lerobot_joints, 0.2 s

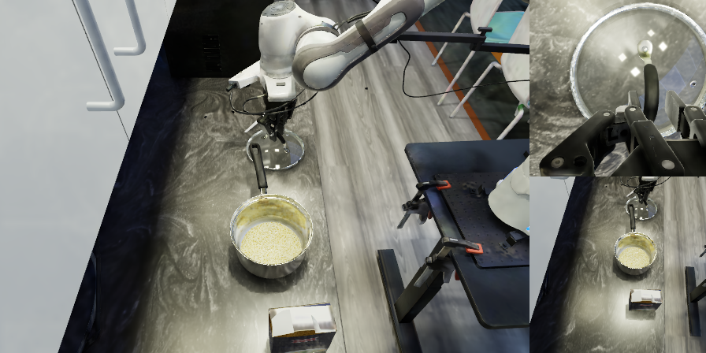R joints -35 32 20 -99 -13 128 -147, 631 -201 66, 0 1 -100, -69 -73 0, 31. Camera 697 523 739, -3 -65 -76, -100 5 0
{"j1.pos": -35.1, "j2.pos": 31.6, "j3.pos": 19.8, "j4.pos": -99.4, "j5.pos": -13.3, "j6.pos": 128.3, "j7.pos": -147.3, "grip.pos": 35}

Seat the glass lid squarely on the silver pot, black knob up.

{"j1.pos": -35.1, "j2.pos": 32.8, "j3.pos": 20.0, "j4.pos": -97.9, "j5.pos": -13.7, "j6.pos": 127.4, "j7.pos": -147.2, "grip.pos": 0}
